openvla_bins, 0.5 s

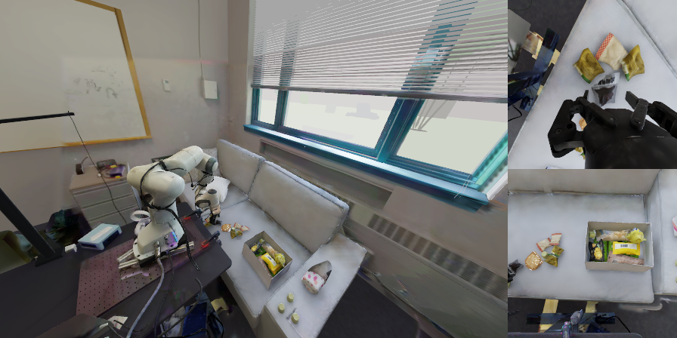R -340 468 1343, -4 85 53, 29 -49 82, 82. Camera 1075, 6 -89 -45

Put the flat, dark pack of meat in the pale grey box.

128 137 133 128 128 128 255
